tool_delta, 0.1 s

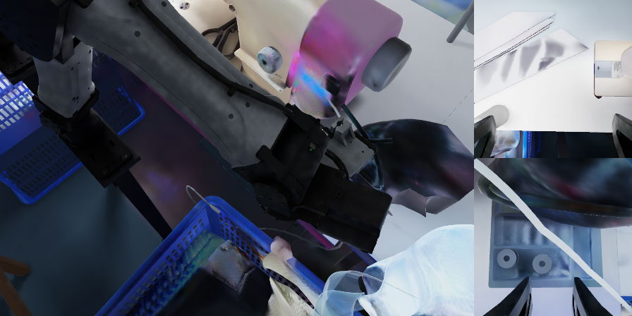R 120 521 203, 39 85 36, 70 -2 -71, 35. L -356 262 786, 31 89 33, 73 0 -68, 98. Camera 559, -2 89 45, 100 2 0

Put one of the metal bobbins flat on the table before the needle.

R498493508504501501499
